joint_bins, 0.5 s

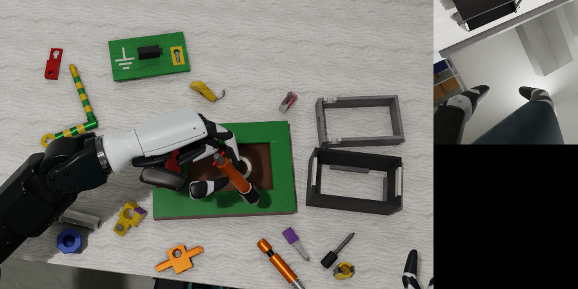R joints 8 -68 2 -34 -106 4 -27, 353 -263 227, 94 30 -15, -21 88 43, 38, tips -6 63 201, 0 116 198, -12 80 138, -35 88 135, -57 99 133. L joints -50 34 -32 -2 -17 -6 -27, 427 9 232, -47 -84 -28, 83 -52 18, 16, tips -15 90 186, -7 160 172, 5 111 123, 28 117 119, 51 127 115. Camera 196 -3 1006, 33 5 -94, 14 -99 0

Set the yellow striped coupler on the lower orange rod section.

128 128 128 128 128 128 128 119 128 128 128 128 128 128 128 128 128 128 128 128 128 128 128 100 126 105 145 168 139 119 0 128 128 128 128 128 128 128 128 128 128 128 128 128 128 128
